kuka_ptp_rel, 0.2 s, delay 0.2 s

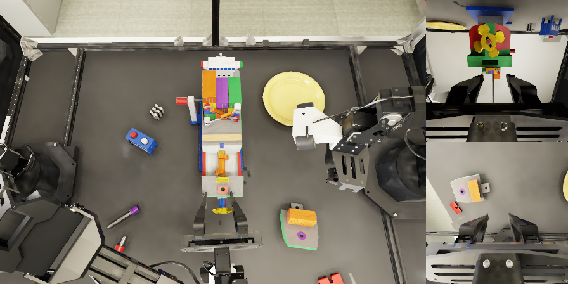R joints -9 -19 43 14 69 -3, -6 -237 142, -23 5 -97, 95 -20 -23, 42. L joints -30 50 -27 66 113 59, -61 0 148, 98 4 -20, -4 100 -1, 47. Camera -119 9 684, 32 0 -95, -1 -100 -1

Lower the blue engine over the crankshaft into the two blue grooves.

R: PTP_REL {A1 -0.03, A2 -0.01, A3 -0.01, A4 -0.01, A5 -0.01, A6 -0.05}
R: GRIP(41.9)
L: PTP_REL {A1 5.78, A2 -10.50, A3 9.52, A4 -11.73, A5 -3.66, A6 -8.67}
L: GRIP(47.7)
